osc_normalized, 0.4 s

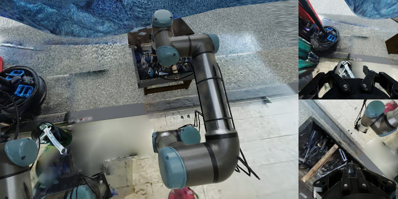R 384 -317 361, 0 0 -100, -44 90 0, 21. L 396 352 414, 36 -9 -93, -24 -97 0, 88. Camera -24 -44 1083, 34 -18 -92, -47 -88 0

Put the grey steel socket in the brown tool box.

[0.067, -0.087, -0.086, 0.000, 0.000, 0.000, 1.00, 0.000, 0.000, 0.000, 0.000, 0.000, 0.000, -0.99]
